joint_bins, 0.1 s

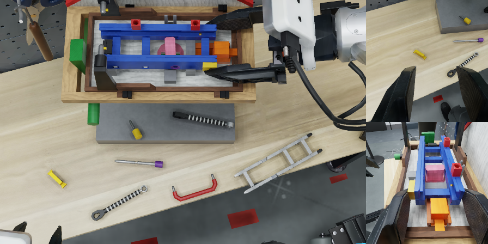R joints -62 -61 44 5 60 8 43, 327 -31 272, 24 93 -27, 97 -25 0, 52. L joints 35 64 8 -28 -50 5 -4, 192 232 137, 74 -27 -62, -35 -94 0, 41. Camera 116 59 791, 26 -6 -96, -24 -97 0

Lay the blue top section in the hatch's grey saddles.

128 130 128 130 126 125 128 158 128 128 128 128 128 128 128 131
